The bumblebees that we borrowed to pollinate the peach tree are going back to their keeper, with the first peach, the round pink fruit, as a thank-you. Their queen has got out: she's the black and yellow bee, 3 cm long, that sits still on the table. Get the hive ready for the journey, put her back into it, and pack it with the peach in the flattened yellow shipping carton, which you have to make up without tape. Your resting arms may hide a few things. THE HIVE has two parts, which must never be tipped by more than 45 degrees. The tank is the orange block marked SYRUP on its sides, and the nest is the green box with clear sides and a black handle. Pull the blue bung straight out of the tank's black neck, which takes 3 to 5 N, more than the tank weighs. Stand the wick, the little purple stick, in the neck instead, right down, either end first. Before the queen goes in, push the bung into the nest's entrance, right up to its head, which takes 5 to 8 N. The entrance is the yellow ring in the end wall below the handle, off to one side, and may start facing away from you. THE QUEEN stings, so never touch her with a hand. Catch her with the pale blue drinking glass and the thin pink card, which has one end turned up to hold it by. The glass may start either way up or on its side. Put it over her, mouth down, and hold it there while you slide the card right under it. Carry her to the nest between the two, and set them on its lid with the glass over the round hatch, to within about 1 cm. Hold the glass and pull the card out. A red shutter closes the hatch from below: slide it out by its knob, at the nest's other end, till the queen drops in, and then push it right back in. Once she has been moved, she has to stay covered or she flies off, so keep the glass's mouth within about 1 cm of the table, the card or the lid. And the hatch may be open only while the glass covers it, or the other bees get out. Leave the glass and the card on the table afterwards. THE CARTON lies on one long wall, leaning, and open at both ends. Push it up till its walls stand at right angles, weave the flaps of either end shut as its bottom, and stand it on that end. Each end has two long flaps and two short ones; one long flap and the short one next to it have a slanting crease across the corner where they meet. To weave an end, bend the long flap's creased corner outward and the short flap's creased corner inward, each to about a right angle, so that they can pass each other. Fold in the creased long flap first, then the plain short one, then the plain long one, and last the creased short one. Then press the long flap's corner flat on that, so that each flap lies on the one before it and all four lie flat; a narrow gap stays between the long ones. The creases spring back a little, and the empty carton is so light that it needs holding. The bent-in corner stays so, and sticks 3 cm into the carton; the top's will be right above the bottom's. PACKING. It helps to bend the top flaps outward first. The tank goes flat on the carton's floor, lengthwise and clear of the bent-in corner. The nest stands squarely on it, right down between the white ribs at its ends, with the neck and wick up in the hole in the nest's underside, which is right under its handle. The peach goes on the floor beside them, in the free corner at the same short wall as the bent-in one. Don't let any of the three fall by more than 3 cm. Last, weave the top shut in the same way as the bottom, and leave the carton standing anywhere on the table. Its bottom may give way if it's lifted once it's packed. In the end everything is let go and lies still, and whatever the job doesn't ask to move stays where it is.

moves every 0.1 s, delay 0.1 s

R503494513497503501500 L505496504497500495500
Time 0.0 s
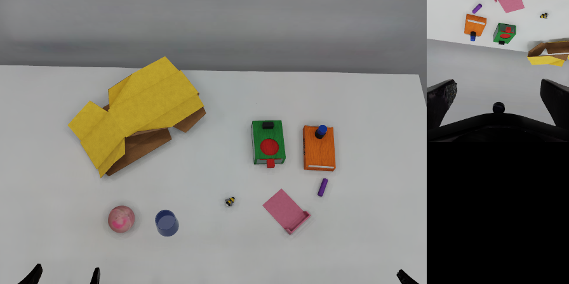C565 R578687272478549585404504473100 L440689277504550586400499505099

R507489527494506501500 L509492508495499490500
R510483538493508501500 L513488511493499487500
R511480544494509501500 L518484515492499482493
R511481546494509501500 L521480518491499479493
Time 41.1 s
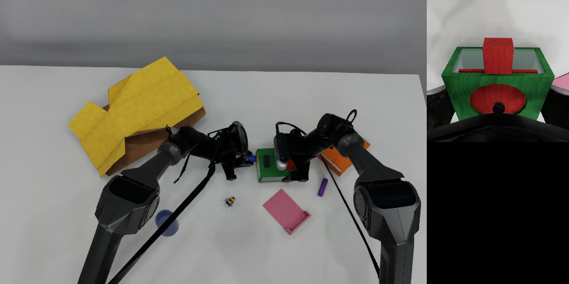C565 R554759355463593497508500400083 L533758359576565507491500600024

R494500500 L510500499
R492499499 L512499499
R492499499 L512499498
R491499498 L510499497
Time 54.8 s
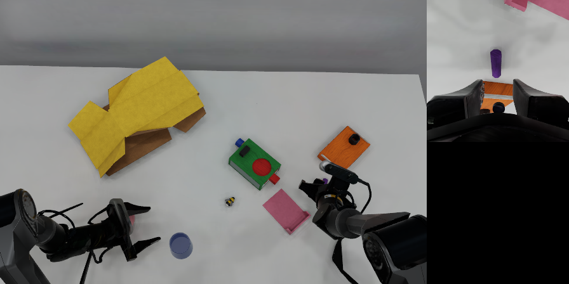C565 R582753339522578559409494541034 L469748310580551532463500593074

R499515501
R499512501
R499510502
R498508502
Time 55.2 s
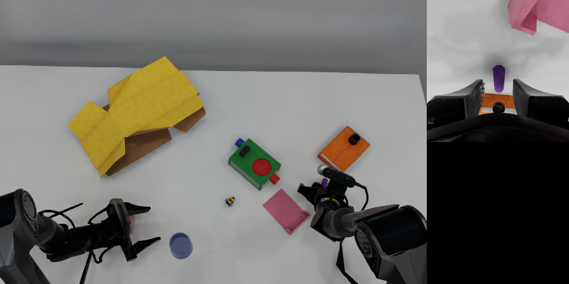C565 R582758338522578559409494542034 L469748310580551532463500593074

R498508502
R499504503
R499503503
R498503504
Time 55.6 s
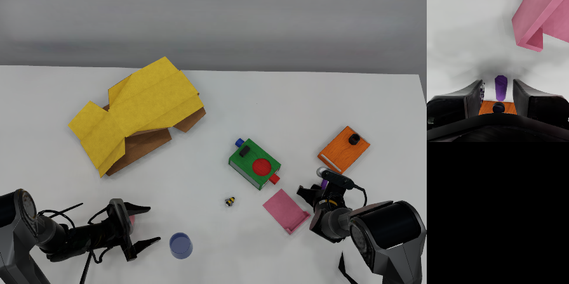C565 R582761338522578559409495542034 L469748310580551532463500593074

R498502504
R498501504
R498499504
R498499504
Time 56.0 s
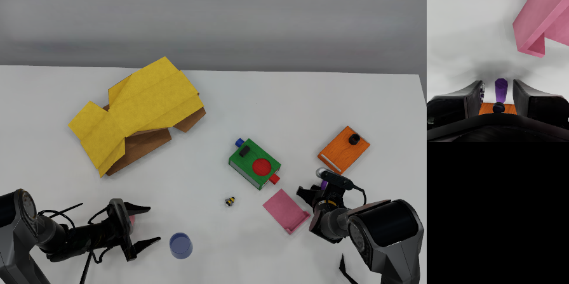C565 R582762338522578559409495541034 L469748310580551532463500593074

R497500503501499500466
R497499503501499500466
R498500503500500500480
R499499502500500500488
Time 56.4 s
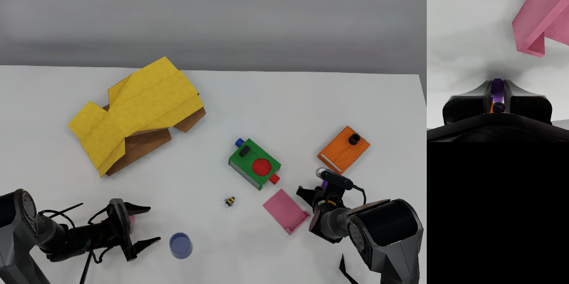C565 R582762338522577559409495541012 L469748310580551532463500593074

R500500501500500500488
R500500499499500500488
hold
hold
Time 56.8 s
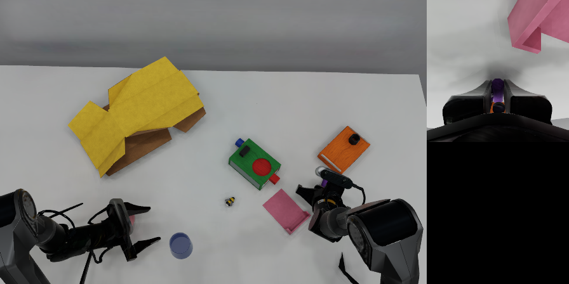C565 R582762339522577560409494541012 L469748310580551532463500593074

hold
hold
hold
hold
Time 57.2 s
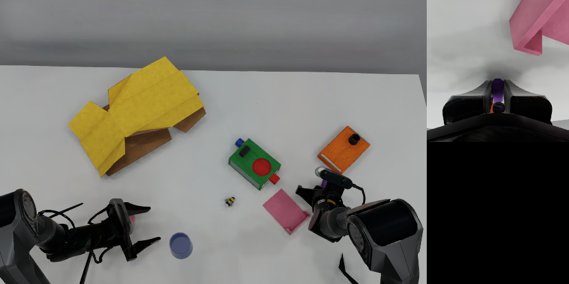C565 R582762339522578559409495541012 L469748310580551532463500593074

R500485501501502502490 L509500488499505500500
R501470502501503505490 L518501476499509500500
R501471502501503504490 L516501479500508500500
R505478504502507508490 L519501471499510500500
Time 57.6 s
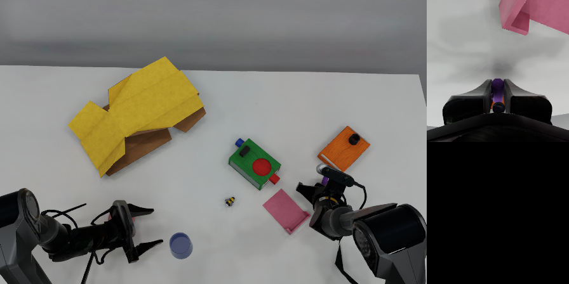C565 R581757340521578560410492542012 L472748308581551528468499595074

R509485505502512513490 L521501467499512500500
R508490505502510511490 L517501473499509500500
R507488508503512513490 L509501483499505500500
R507487511503513515490 L503500493
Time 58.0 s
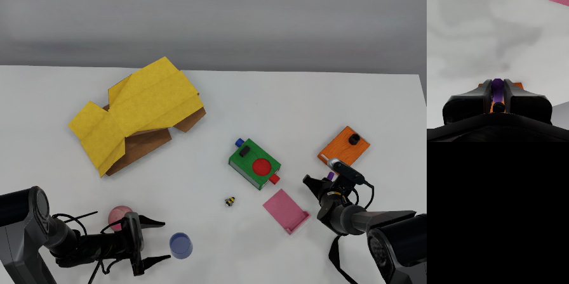C565 R583752341518579558417481552012 L478748299584551518480499598074

R508484514503515518490 L501500496
R509482514503516520490 L501500496
R509482514503515520490 L501500496
R509483513503516520490 L500500497
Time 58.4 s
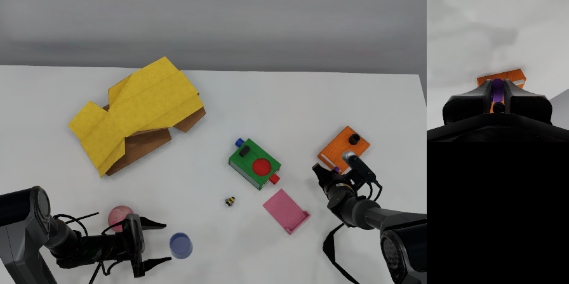C565 R585749344513581557431466564012 L478748299584551518480499598074

R509483514502516520490
R509482514502516520490
R510481514502515520490
R511480514501516520490
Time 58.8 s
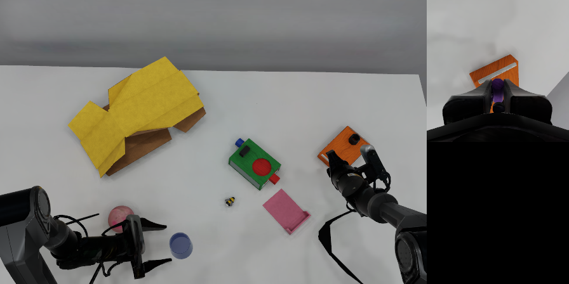C565 R588744348505582557453452574012 L478748298584551518480500598074

R511481513500515520490
R510482513499515519490
R510483513499515521490
R510483513500516521490
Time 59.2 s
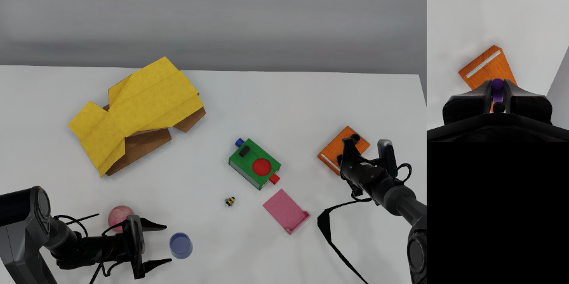C565 R590739353497582557478444580012 L478747298584551518480500598074

R510486514500514521490
R510488514501514522490
R510492514499513522490
R511498513497512522490
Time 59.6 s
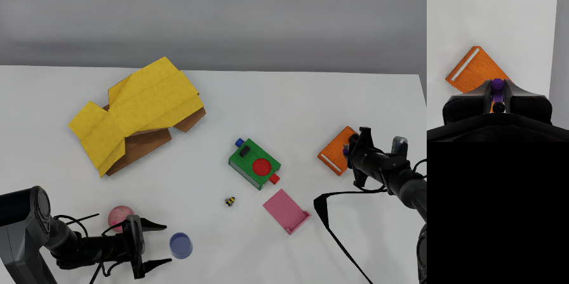C565 R593734358487580559505442581012 L478747298584551518480500598074

R510503513495512522490
R509505512493512523490
R509506512493512524490
R510506512492511524490
